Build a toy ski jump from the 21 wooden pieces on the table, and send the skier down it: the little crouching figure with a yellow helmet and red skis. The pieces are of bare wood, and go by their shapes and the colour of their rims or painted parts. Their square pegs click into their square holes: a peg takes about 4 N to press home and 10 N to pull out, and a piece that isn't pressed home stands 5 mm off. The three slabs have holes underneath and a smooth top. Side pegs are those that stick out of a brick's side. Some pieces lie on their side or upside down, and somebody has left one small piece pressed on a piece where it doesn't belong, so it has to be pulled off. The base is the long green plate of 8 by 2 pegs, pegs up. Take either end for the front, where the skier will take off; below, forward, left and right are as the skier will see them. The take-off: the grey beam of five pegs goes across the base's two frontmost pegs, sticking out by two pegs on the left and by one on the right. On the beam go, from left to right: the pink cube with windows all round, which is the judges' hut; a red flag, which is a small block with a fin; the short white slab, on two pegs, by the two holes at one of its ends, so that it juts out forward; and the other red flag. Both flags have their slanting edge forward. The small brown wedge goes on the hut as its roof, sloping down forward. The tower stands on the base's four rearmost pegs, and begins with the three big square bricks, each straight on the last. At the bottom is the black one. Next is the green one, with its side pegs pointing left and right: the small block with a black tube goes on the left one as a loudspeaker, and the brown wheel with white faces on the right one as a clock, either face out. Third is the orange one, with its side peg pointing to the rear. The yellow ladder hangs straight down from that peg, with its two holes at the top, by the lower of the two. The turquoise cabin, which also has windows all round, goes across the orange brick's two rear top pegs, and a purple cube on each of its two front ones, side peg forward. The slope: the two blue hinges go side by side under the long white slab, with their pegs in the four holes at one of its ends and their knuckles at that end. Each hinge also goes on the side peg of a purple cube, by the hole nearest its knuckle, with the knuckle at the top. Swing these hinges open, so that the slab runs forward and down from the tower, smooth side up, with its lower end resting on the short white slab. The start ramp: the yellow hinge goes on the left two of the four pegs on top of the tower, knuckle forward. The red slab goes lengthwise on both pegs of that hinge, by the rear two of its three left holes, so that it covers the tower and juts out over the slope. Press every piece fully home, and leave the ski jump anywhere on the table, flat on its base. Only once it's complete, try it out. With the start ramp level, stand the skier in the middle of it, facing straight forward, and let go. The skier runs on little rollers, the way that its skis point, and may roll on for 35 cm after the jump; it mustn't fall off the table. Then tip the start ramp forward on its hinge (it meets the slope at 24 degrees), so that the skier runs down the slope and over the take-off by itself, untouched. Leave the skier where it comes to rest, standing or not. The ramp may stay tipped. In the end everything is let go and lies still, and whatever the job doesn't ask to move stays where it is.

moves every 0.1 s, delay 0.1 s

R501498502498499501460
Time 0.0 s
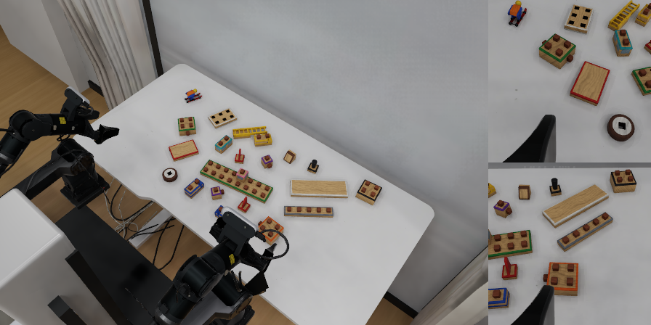C553 R513720362549554568580504440100 L407725454561556556571492430100

R502496504497498502460
R506483511494495502469
R509471518492492501488
R516459531489488500500
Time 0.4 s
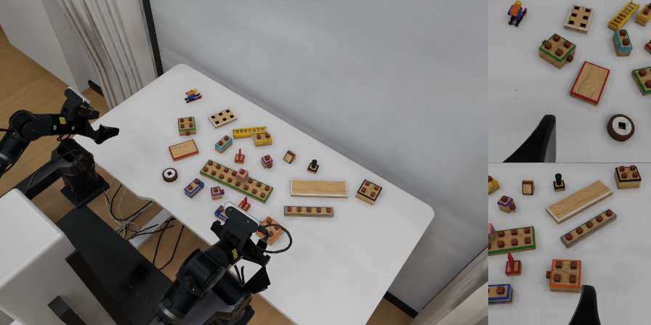C553 R514717364545558567581504442056 L407725454561556556571492430100

R522454542488485499500
R527459554488483499500
R529464563488482499500
R531476570488482499500
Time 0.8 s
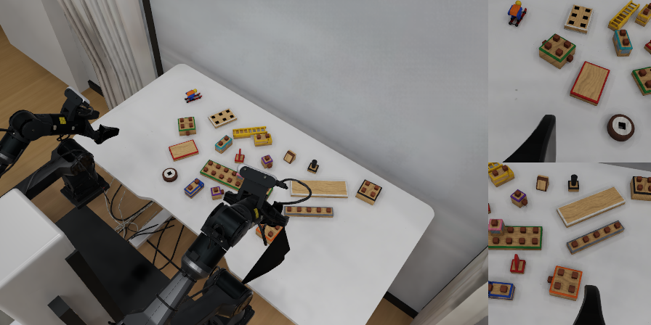C553 R521703377534568564590497456054 L407725454561556556571492430100

R531485574488482499500
R530498576489482499500
R528507577489482499500
R523518577490483499500
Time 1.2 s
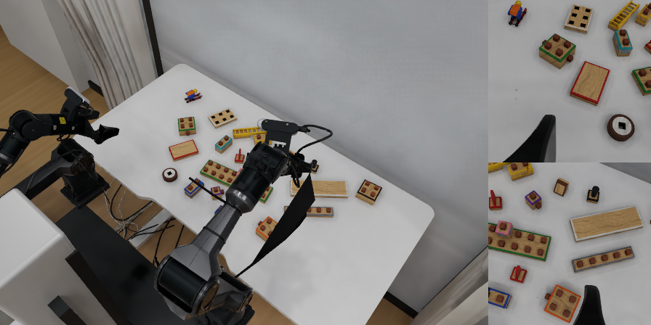C553 R531699402521578559597492475054 L407725454561556556571492430100

R519526577490483500500
R514535575491484500500
R511541572491484500500
R506549568491484500500
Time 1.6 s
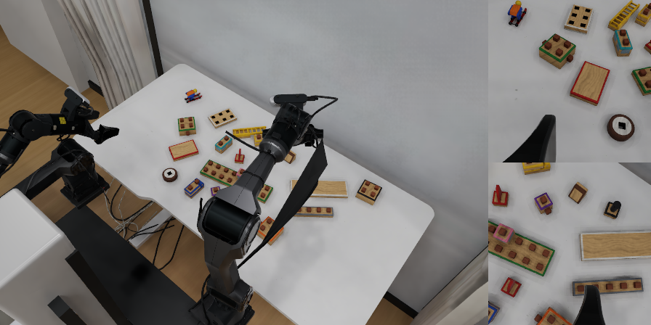C553 R538710427510585551599491495054 L407725454561556556571492430100

R503554565491484500500
R498560559491484500500
R495564555491485501500
R491568548492485501500
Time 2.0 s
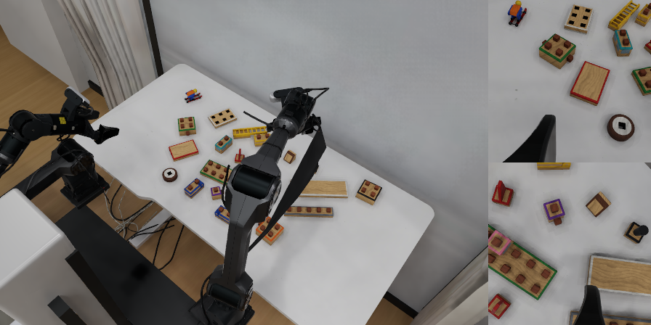C553 R539729448502591542599492513054 L407725454561556556571492430100

R488571543492485501500
R484574537492485501500
R482576534492486502500
R481573527493487502500
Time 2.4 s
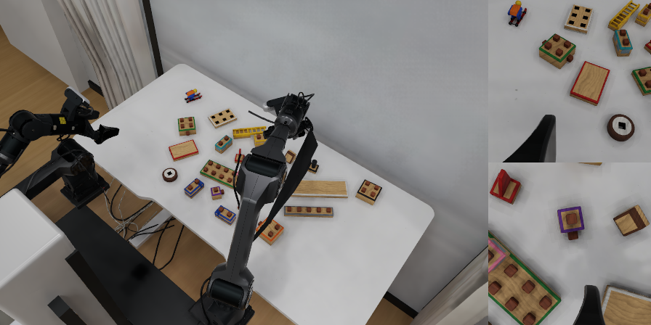C553 R535754462494594532595496529054 L407725454561556556571492430100

R480571521494489502500
R482560514495491501500
R485550511497493501500
R490534510499495501500
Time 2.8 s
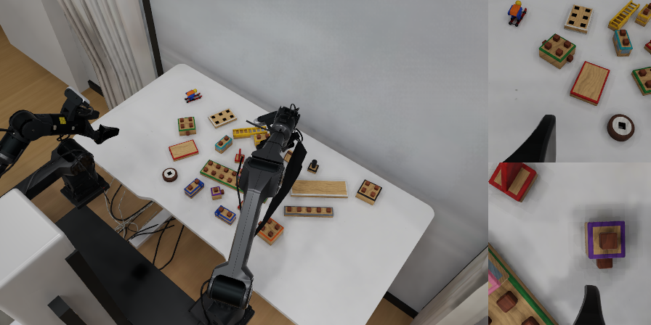C553 R529778468489597523591501541054 L407725454561556556571492430100

R495522509501497500500
R497510507
R498503505
R498500504
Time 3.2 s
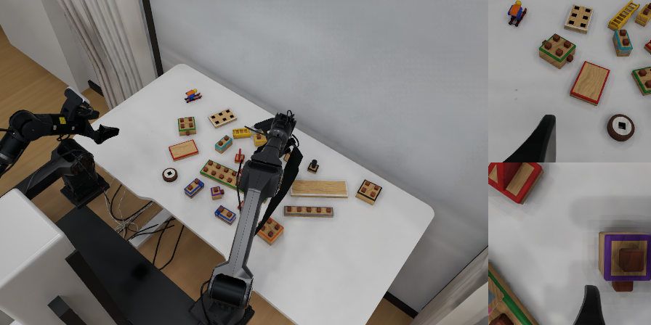C553 R528785469488597521590501543054 L407725454561556556571492430100

R499499503
R499499503
R498499503
R498499502
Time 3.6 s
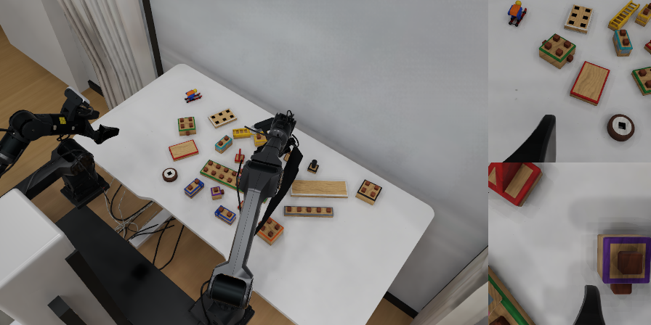C553 R528785470488597522590501543054 L407725454561556556571492430100

R499500502
hold
hold
hold
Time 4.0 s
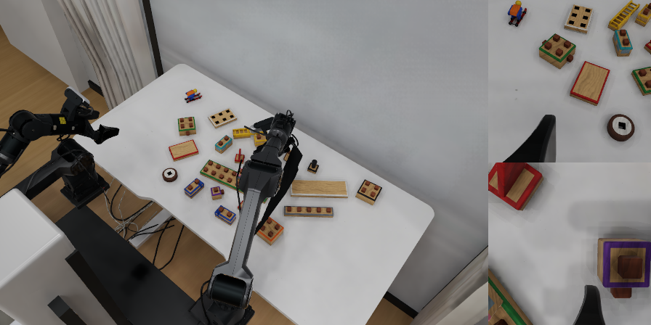C553 R527785470488597523590501544054 L407725454561556556571492430100

R499507501
R498513502
R496519503
R495522504
R496520505
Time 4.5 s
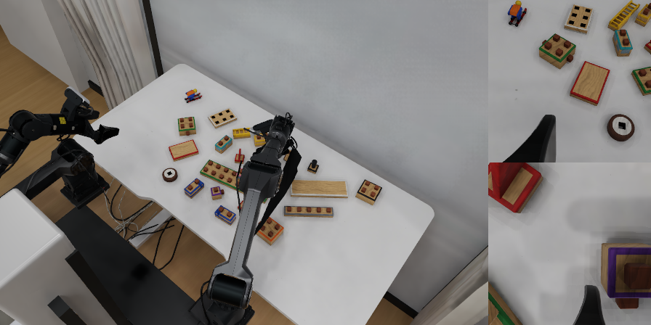C553 R526789471488597523590501544054 L407725454561556556571492430100

R498517504
R499511503
R500507503
R500503502
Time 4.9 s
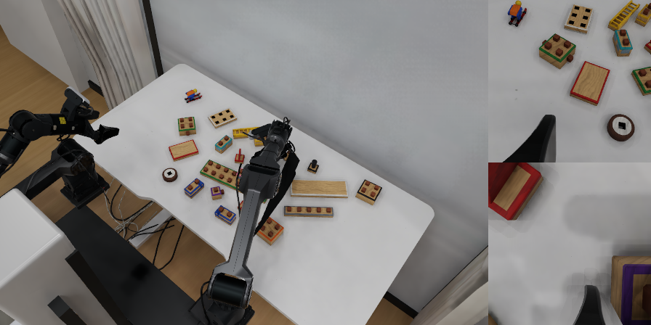C553 R526795472488597522590501544054 L407725454561556556571492430100

hold
hold
hold
R500500500499501501460
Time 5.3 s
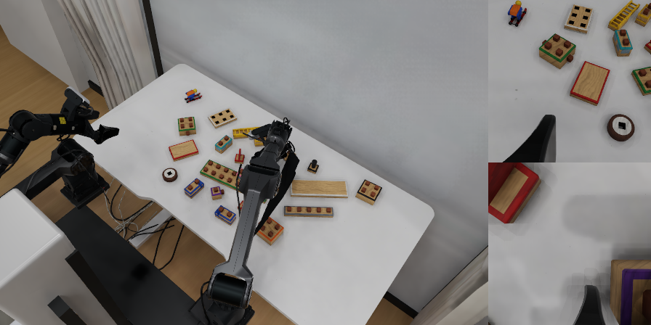C553 R526796472488597523590501544054 L407725454561556556571492430100

R500500500499501501460
R499500499499500501461
R499501497498500501470
R499501497499500500470
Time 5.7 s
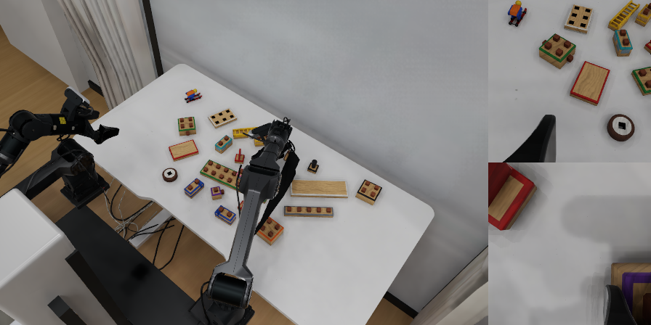C553 R526795473488596524590500544031 L407725454561556556571492430100

R500500498499500500470
hold
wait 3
R500494499
R500487499
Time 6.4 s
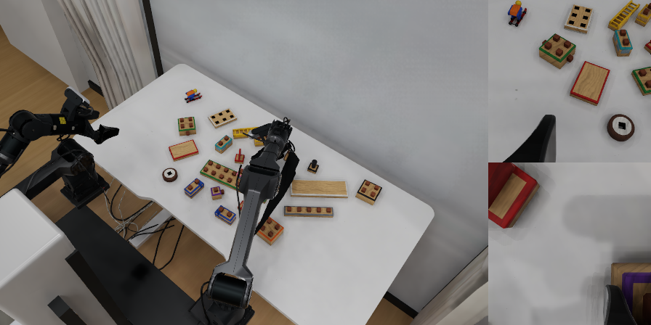C553 R526795473488597523590501544031 L407725454561556556571492430100

R506473493500498500490
R512461488500496499490
R521458470501491499490
R530461454501488499490
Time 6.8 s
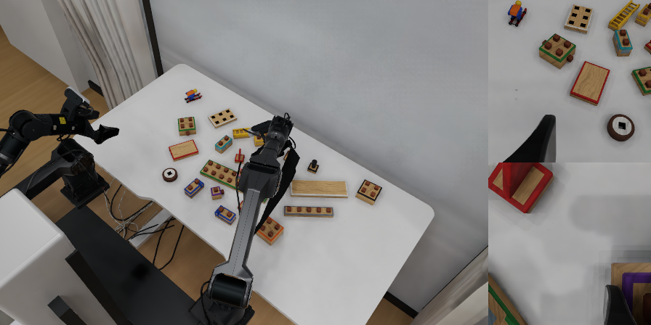C553 R526788469486597520588503547031 L407725454561556556571492430100

R531470439501486500490
R530476435503486499490
R521481432504487499490
R514484430504487499490
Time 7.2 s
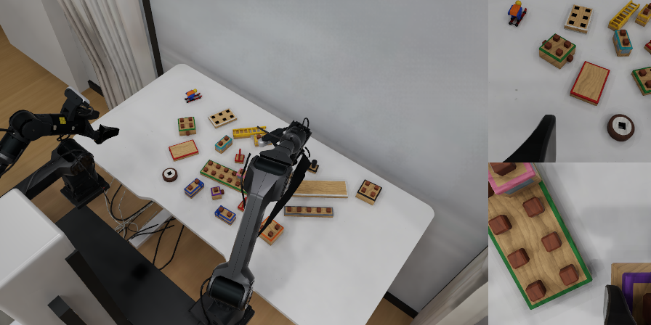C553 R534778448482597516581506559031 L407725454561556556571492430100

R506489428504488499490
R500493427504488498490
R495500431504490498490
R492505435504490498490
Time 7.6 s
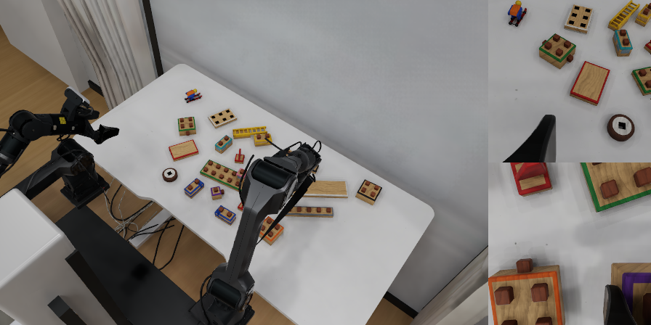C553 R534774422478597514572506569031 L407725454561556556571492430100

R493514450503493498490
R494520463503495498490
R499521481503497498490
R503518493503499498490
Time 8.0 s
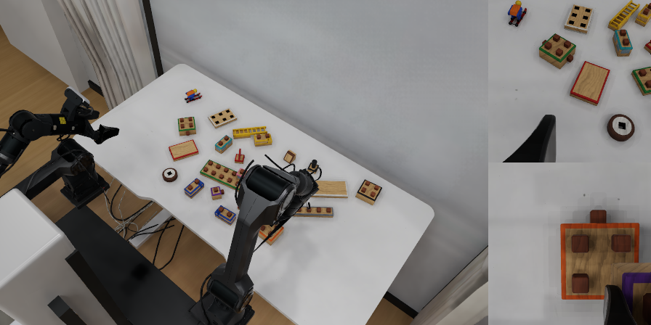C553 R530779405477596514566505575031 L407725454561556556571492430100

R505511499502500498490
R504508499
R503505499
R502504498
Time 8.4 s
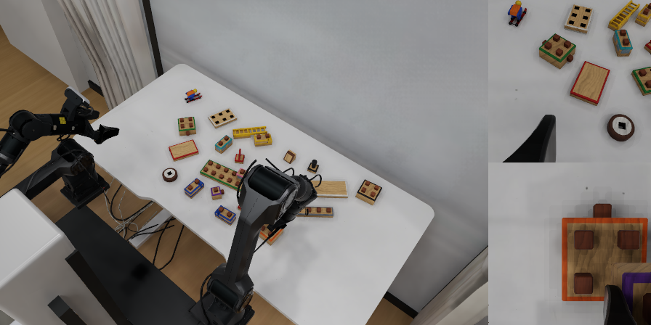C553 R531781405478596516566502575031 L407725454561556556571492430100

R502503498
R502503498
R502503499
R502502499
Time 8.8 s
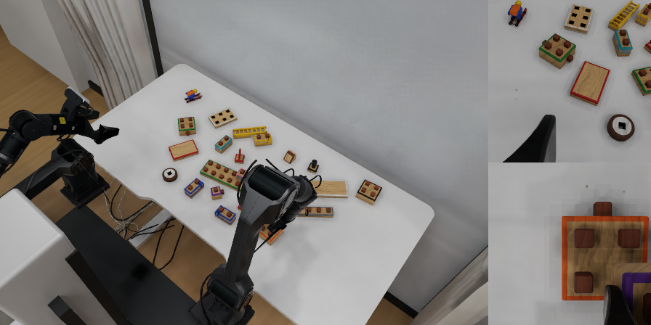C553 R531782404479596516566502575031 L407725454561556556571492430100

hold
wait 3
R500503499
R499505498500500499490
R500506498
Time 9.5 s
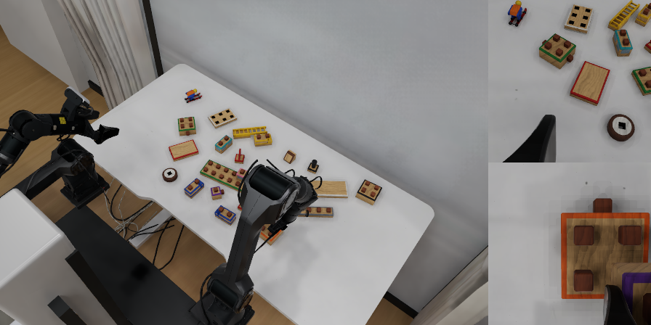C553 R531783404479596517566501575031 L407725454561556556571492430100

R500505499
R500503500
hold
hold
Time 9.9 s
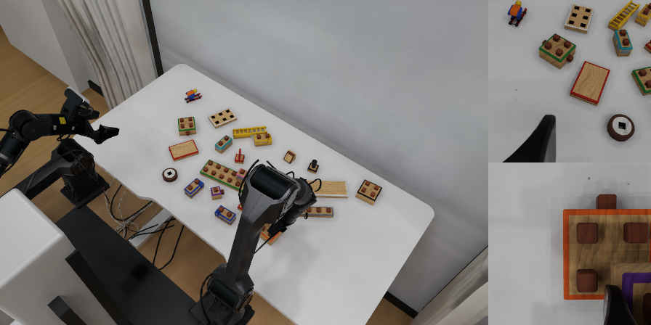C553 R531784403480597517566501575031 L407725454561556556571492430100

hold
R499502501
R499504500
R499505501
R499505501
R499505500
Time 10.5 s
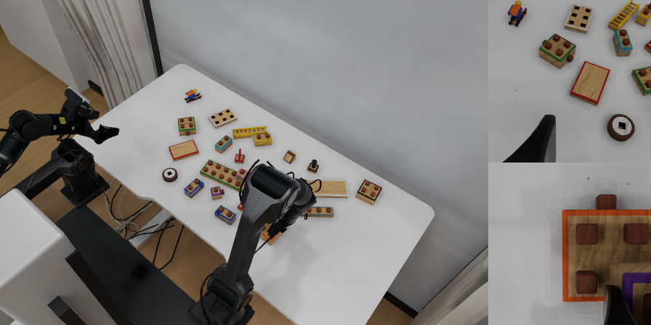C553 R531785404480596517566501575031 L407725454561556556571492430100

R499504499
R498504498
R499502499
hold
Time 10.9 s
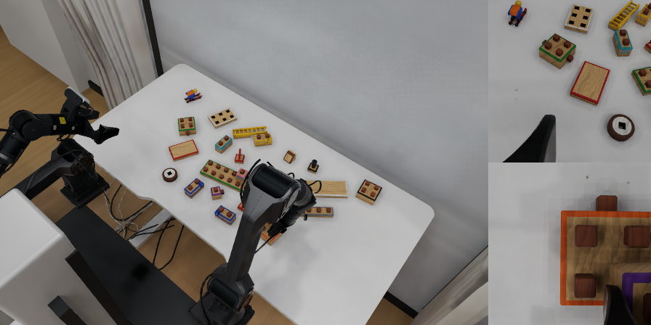C553 R532786404480596517566500575031 L407725454561556556571492430100

R498505498
R498510496499499501490
R498511495498499501490
R497512494497499501490
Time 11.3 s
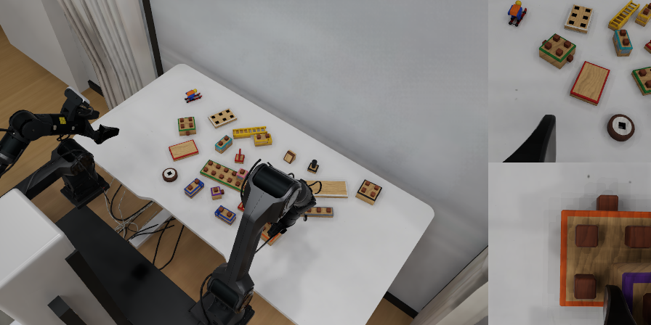C553 R532787404480596517566500575031 L407725454561556556571492430100

R496511493497499501490
R496509493497499501490
R496510492497499501490
R495510491496499501490
R495510491496499501490
R495510492496499501490
R497507494498499501490
R498503497499500501490
R499502499
R499501500500500500490
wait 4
R499501500500500500523
R499501500500500500523
